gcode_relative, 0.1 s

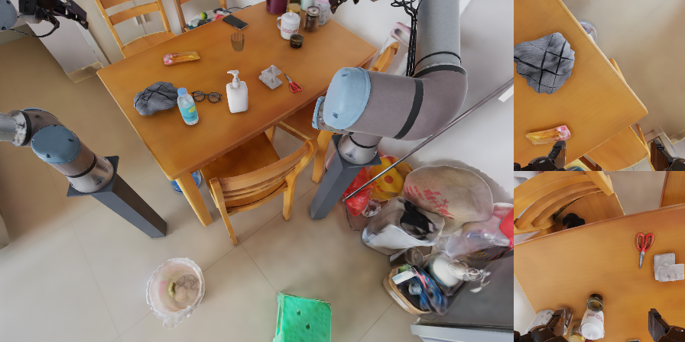R 364 -460 372, 47 5 -88, -32 94 -11, 88. L 358 458 368, 44 -3 -90, 14 99 3, 88. Camera -532 -44 855, 49 -6 -87, -12 -99 0

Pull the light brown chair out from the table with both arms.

T1 G91 G1 X-13.1 Y18.9 Z-10.9 A-1.7 B0.6 C5.7 S87.6
T2 G91 G1 X-15.9 Y-21.0 Z-8.0 A1.0 B0.7 C-3.2 S87.6
